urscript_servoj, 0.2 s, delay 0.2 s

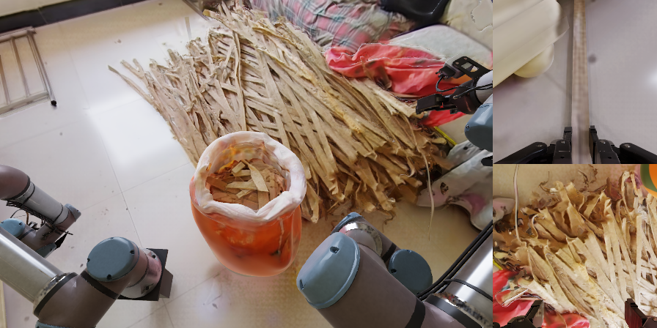R joints 46 -127 110 -95 -69 -42, 379 -442 745, 51 1 -86, -4 100 -1, 88. L joints 151 -16 102 -202 -84 167, 167 1037 20, 11 44 -89, 97 -24 0, 21. Camera -150 50 1265, 53 0 -85, 5 -100 2
servoj([0.7959, -2.2138, 1.9195, -1.6617, -1.2083, -0.7317]) # right
rq_move(0) # right
servoj([2.6365, -0.2841, 1.7746, -3.5312, -1.4577, 2.9228]) # left
rq_move(194) # left

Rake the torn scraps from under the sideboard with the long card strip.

servoj([2.6367, -0.2774, 1.7680, -3.5283, -1.4581, 2.9229]) # left
rq_move(255) # left
